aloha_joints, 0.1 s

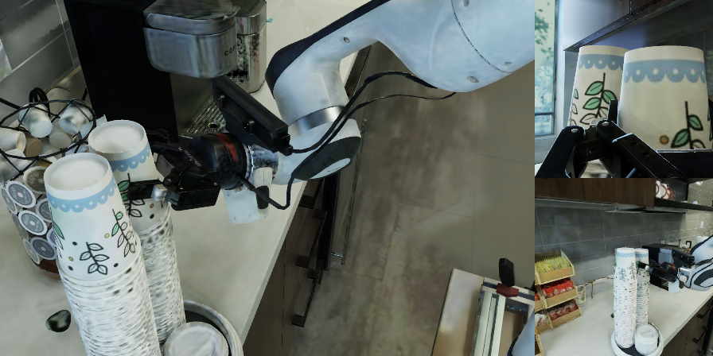R joints -14 -3 8 -141 121 86 35, 555 183 365, 42 82 38, 88 -47 3, 75. Camera 206 526 763, 32 -68 -66, -91 -42 0
[-0.243, -0.047, 0.146, -2.464, 2.106, 1.507, 0.614, 0.85]

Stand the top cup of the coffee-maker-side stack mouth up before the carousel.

[-0.246, -0.020, 0.142, -2.468, 2.087, 1.490, 0.591, 0.85]
